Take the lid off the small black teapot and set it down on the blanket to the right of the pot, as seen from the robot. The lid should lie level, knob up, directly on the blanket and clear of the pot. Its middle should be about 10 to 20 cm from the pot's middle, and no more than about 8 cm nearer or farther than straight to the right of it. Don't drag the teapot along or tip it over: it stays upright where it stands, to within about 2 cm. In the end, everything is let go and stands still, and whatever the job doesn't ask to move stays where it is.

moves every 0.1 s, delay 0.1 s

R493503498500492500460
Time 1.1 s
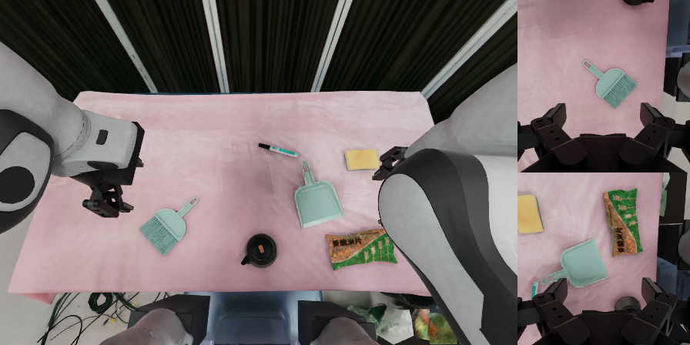C568 R562617281499600498495498400085e558530164 L437614286502600499499499400085e432530169

R485506495500484500460
R470513490500471500460
R458520485500461500469
R448528480501455500478
R444532476501453500487
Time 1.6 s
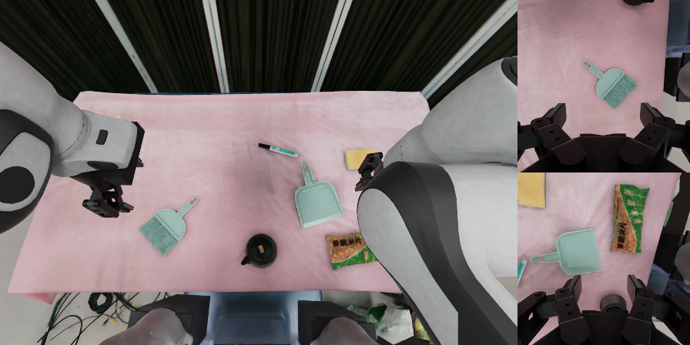C568 R554619280500600498523498403049e562531164 L437614286502600499499499400085e432530169

R442534475501452501500
R442535474501451501500
R443536475501451502500
R444538476501451502500
R445541477500451501500
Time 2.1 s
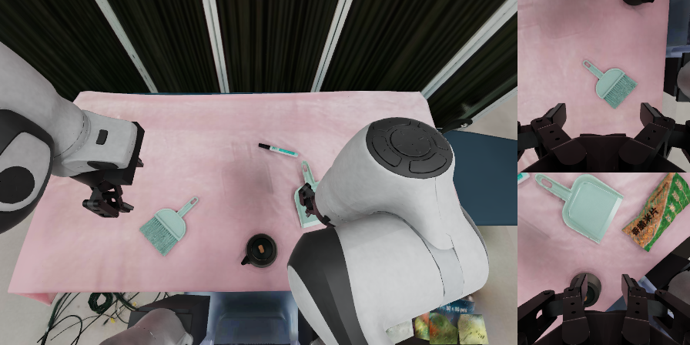C568 R532630272501600499575499434041e570531166 L437614286502600499499499400085e432530169

R446544478500452501500
R448549479499452500500
R450552480498452500500
R458555483498451500500
R465556486498451500500
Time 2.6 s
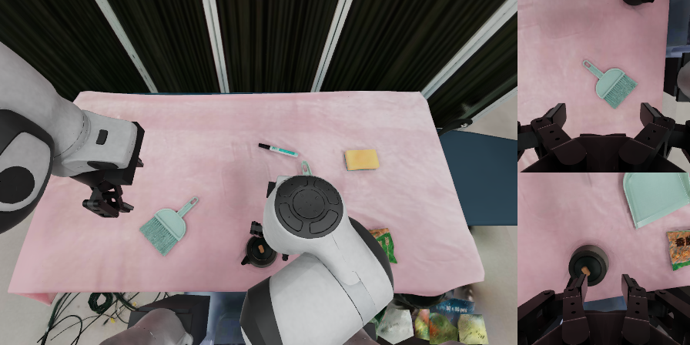C568 R511645265500600502600500491041e572527177 L437614286502600499499499400085e432530169

R478550491498458499500
R488542494498464499500
R496530498498477499500
R501521499499487499500
R502513500499493499500
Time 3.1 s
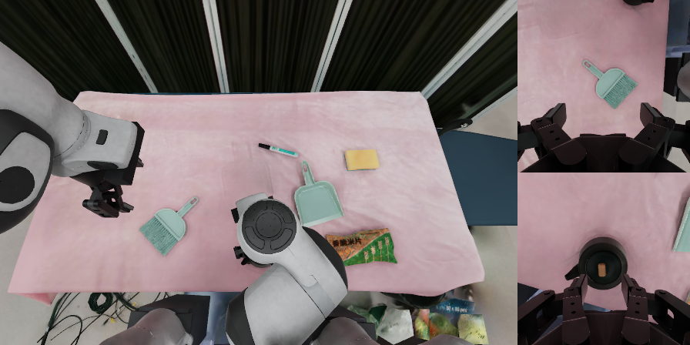C568 R503659262500600500594500535041e564523193 L437614286502600499499499400085e432530169

R502508500500496500500
R502505500500497500500
R502504499
R502504499
R502505499
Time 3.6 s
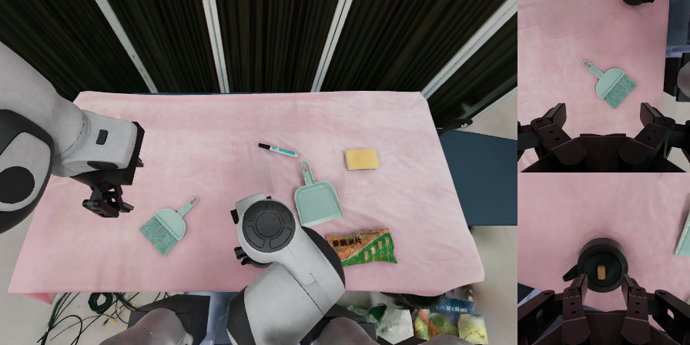C568 R503660262500600500593500538041e563523195 L437614286502600499499499400085e432530169

R502504499
R502504498
R501503498
hold
hold
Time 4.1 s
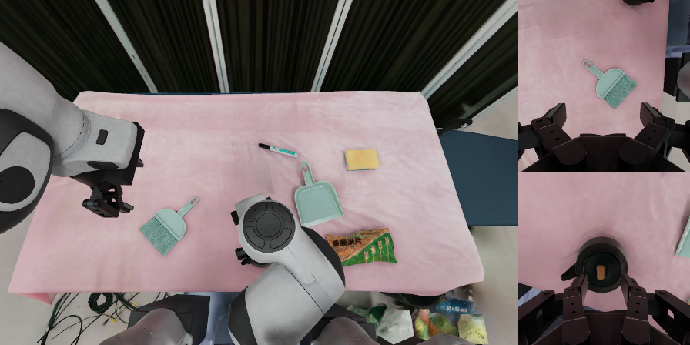C568 R504662262500600500592500539041e562523196 L437614286502600499499499400085e432530169

hold
hold
R499506500
R498512499
R497516498
R497517498
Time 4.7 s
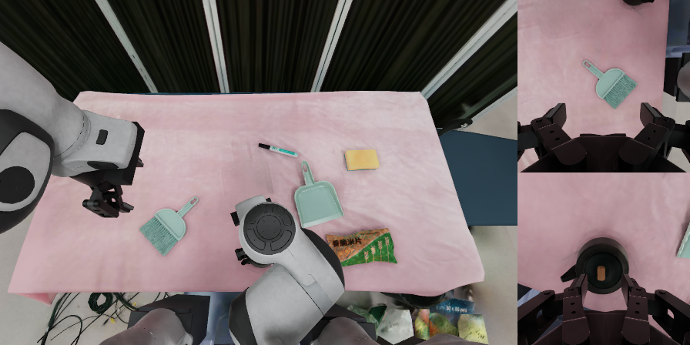C568 R504663262499600501592500540041e561523197 L437614286502600499499499400085e432530169

R497515498
R497513499
R497511500
R497511500
R497509500
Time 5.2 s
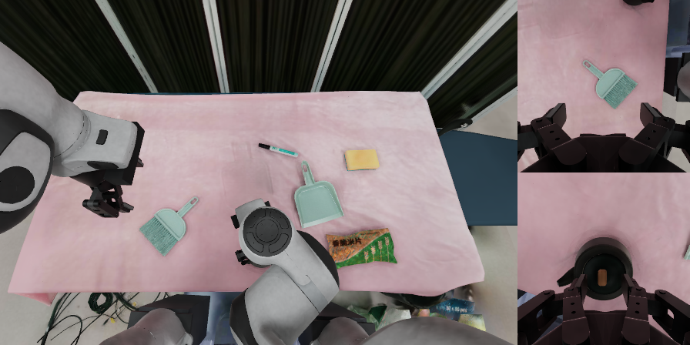C568 R503668261500600500592500540041e557522202 L437614286502600499499499400085e432530169

R497507500
R497506499
R497504500
R497502500
R497501500
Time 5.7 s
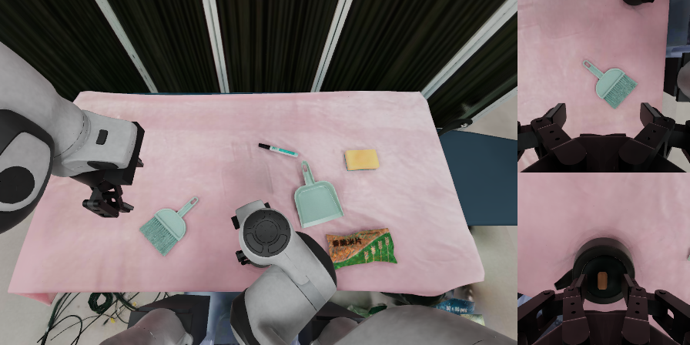C568 R503670261500600500592500540041e555523204 L437614286502600499499499400085e432530169

R497500500
R497500500
R497500500
R497500500
R497500500
R497500500
R498500500
hold
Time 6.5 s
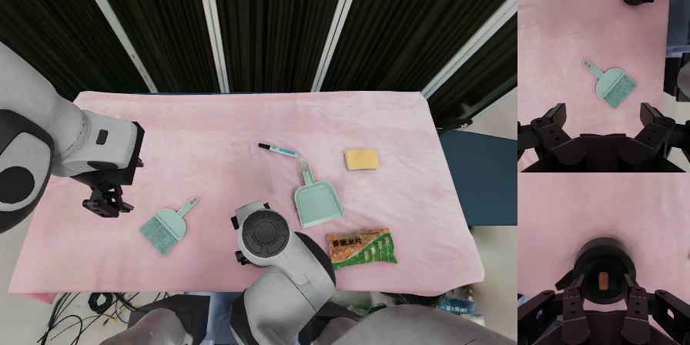C568 R503671261500600500592500540041e555523204 L437614287502600499499499400085e432530169

hold
hold
hold
R500500501499501500460
R500500500499501500460
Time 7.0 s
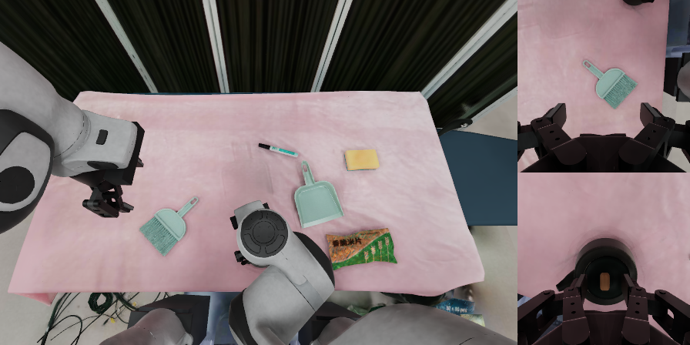C568 R502671261500600500592500539039e554523204 L437614287502600499499499400085e432530169

R500500500500500500463
R501500500500500500472
R501500500500500500481
R501500500500500500490
R501500500500500500490
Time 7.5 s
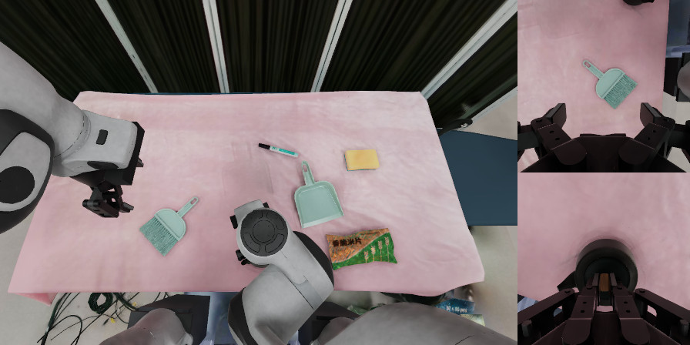C568 R502671261500600500592500539010e555523204 L437614287502600499499499400085e432530169

R502500500500500500490
R502500499
R502500499
R502500499
R502500499
R502496499
R502492499
R502486499
R502480499
R501475500
R501472500
R501477501
R501483501
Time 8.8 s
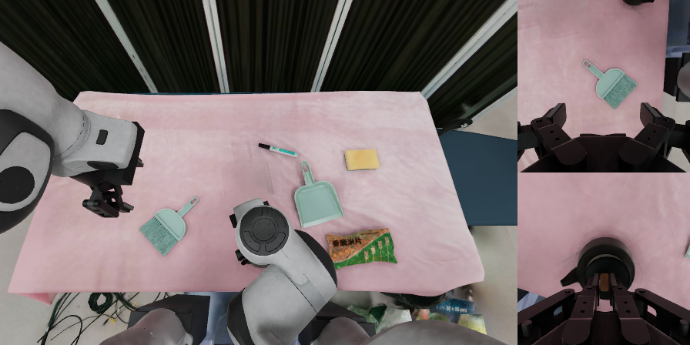C568 R502666261500600500592500539010e558522200 L437614287502600499499499400085e432530169

R501489500
R501493500
R501494499
R501495500
R500496500
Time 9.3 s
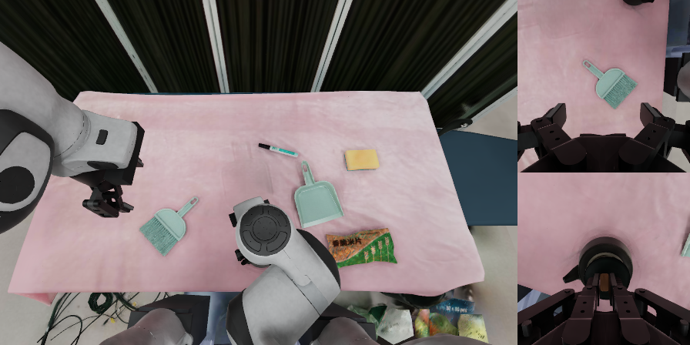C568 R503664261500600500592500539010e560522197 L437614287502600499499499400085e432530169

R500497501
hold
hold
hold
hold
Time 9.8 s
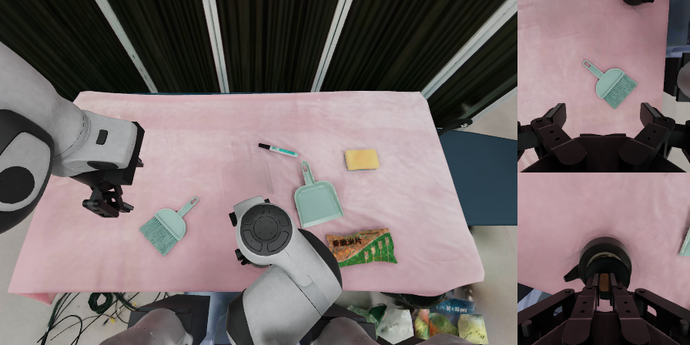C568 R503662261500600500592500538010e562523196 L437614287502600499499499400085e432530169

R509500500
R519499500
R538498500
R554497499
R569499498
R567499499499498499490
R550498497
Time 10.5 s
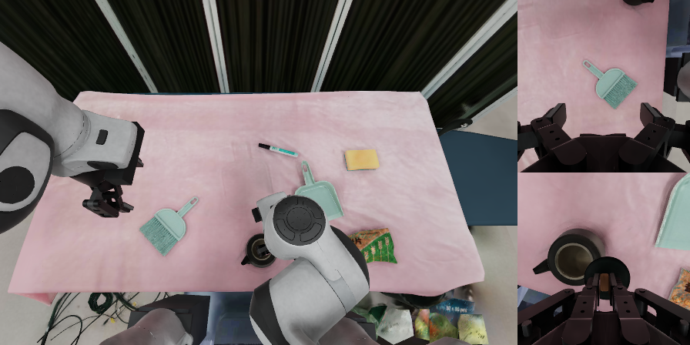C568 R520662263502600498593499537010e569524191 L437614287502600499499499400085e432530169

R533501494503498502490e604529512
R535516493503498502490e645555531
R524518491503499503490e636553534
R515520488502500504490e619550533
R506522485501500505490e597544530
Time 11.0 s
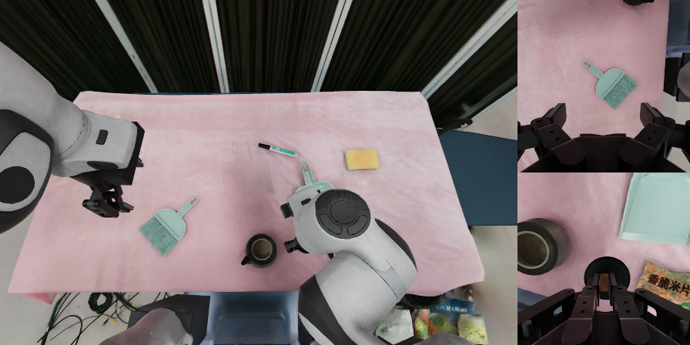C568 R533661265504600500592496539010e584528189 L437614287502600499499499400085e432530169

R498520484500500505490e573537525
R491514484499500505490e548527517
R488507488500500504490
R489503493500500503490
R491502494
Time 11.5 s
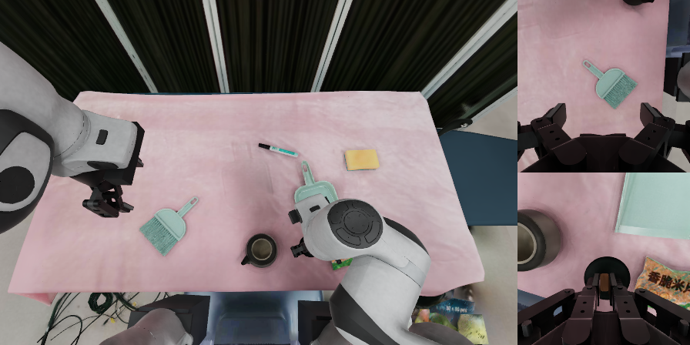C568 R535665263502600499592499538010e604536195 L437614287502600499499499400085e432530169

R492503494
R493503495
R494503495
R495502496
R497501498
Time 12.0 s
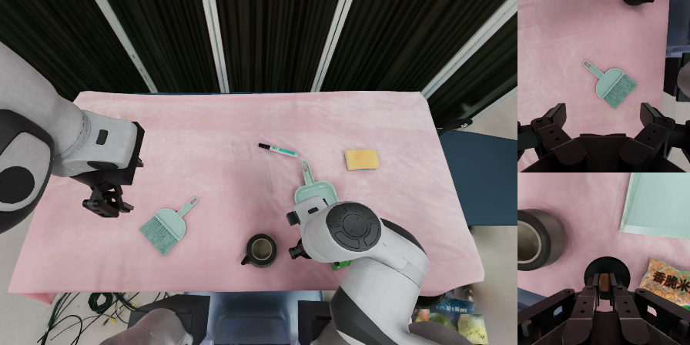C568 R534666262501600499592500539010e606538196 L437614287502600499499499400085e432530169

hold
hold
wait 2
R499507507
R498515514
R498527518499500499490
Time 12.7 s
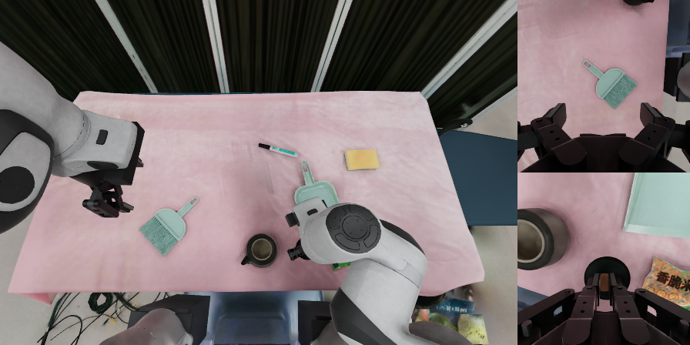C568 R533666261499600499592501539010e606538198 L437614287502600499499499400085e432530169

R500535522499500497490
R504536522500499495490
R508534521501499494490e425473554
R509523518502499494490e436479535 Le500500500
R509516516503500495490
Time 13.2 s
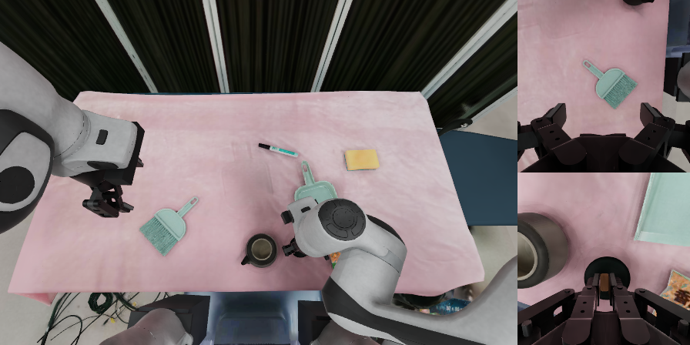C568 R531677263497600495592505539010e593532214 L437614287502600499499499400085e432530169

R507511515503500496490
R506507513502500497490
R505504512502500498490
R504501512
R503500511
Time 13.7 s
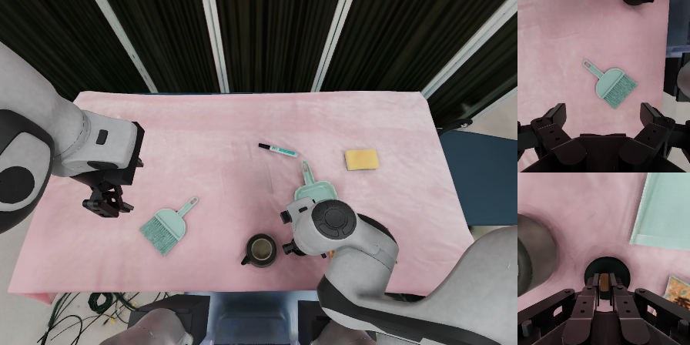C568 R532681265500600496592501539010e582528220 L437614287502600499499499400085e432530169

R502499510
R502499510
R502499509
R502500506
R501500503
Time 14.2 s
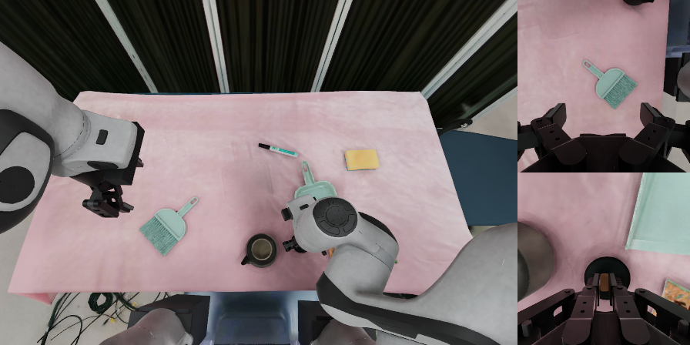C568 R532681267500600498592501538010e580528220 L437614287502600499499499400085e432530169

hold
hold
hold
hold
hold
R499499499500500500540
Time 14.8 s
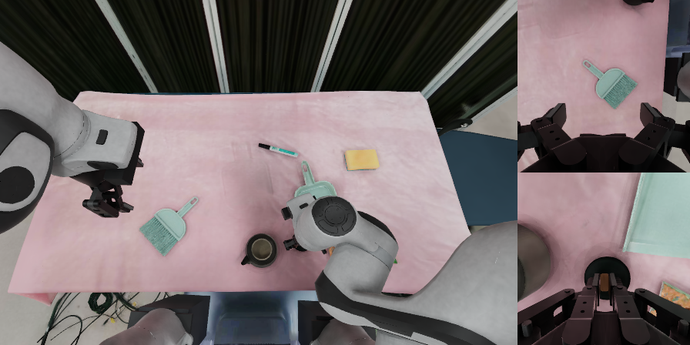C568 R533681268501600498592500539010e578528220 L437614287502600499499499400085e432530169

R499499499500500500540
R499497499500500500540
R499495499500500500540
R500485501500501500540e538508484
R501476502499501500540e555514475
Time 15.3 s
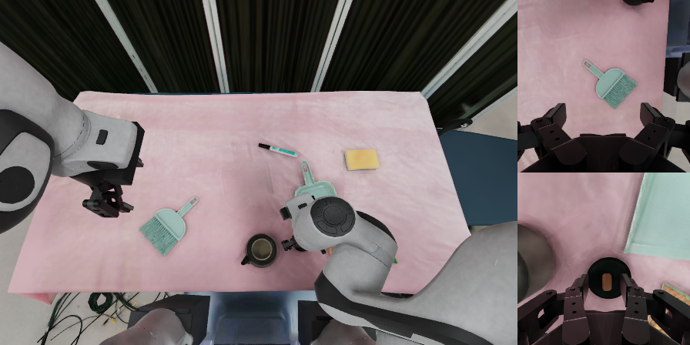C568 R532680268501600499592500540043e580528219 L437614287502600499499499400085e432530169

R500464506499502501538
R498454512500502502530
R497453513501502502521
R496456512501502503512
R498470506
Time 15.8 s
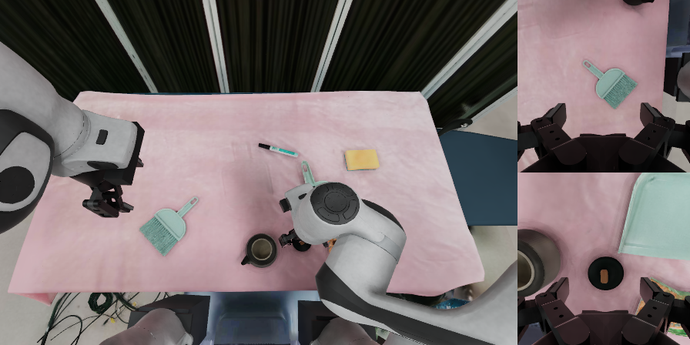C568 R531669271502600498592499540083e595532211 L437614287502600499499499400085e432530169

R501482501
R504492498
R505496498
R506498498
R506498498
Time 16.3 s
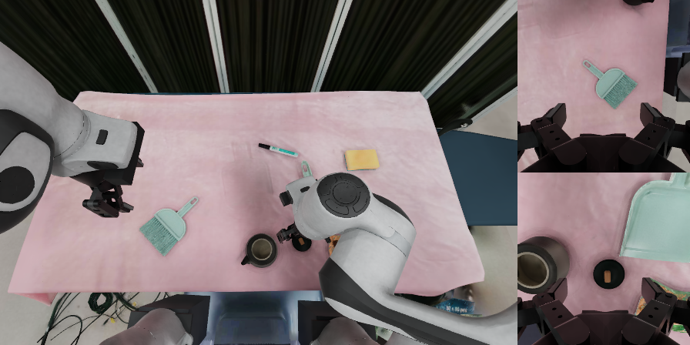C568 R530664272499600499592501539085e603536206 L437614287502600499499499400085e432530169

R505498498
R503498499
R501499499
hold
hold
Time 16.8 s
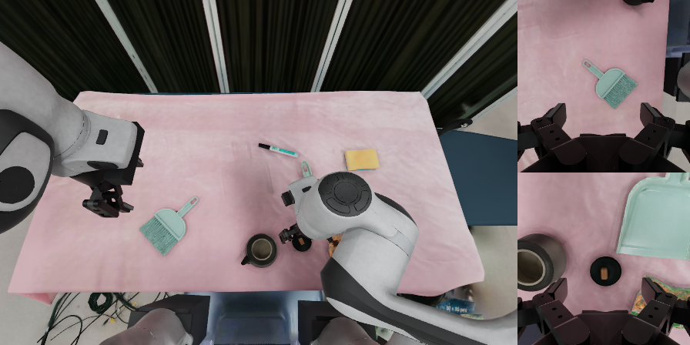C568 R531663272500600498592500539085e603536205 L437614287502600499499499400085e432530169

hold
hold
hold
hold
hold
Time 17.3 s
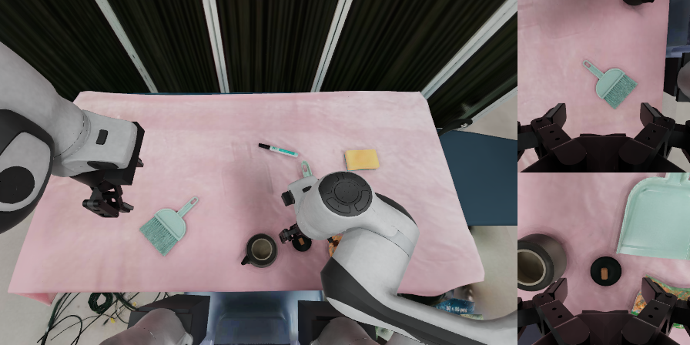C568 R531663272500600498592501539085e604536205 L437614287502600499499499400085e432530169

hold
hold
hold
hold
hold
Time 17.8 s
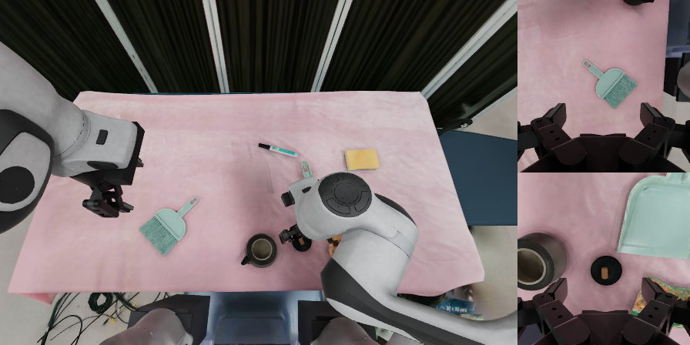C568 R531663272500600498592501539085e604536205 L437614287502600499499499400085e432530169

hold
hold
hold
hold
hold
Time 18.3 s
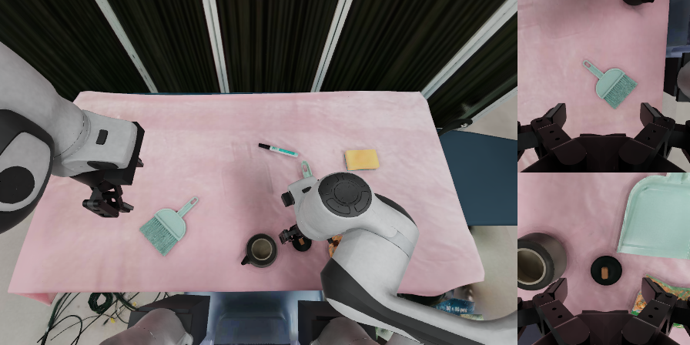C568 R531663272500600498592501539085e604536205 L437614287502600499499499400085e432530169

done
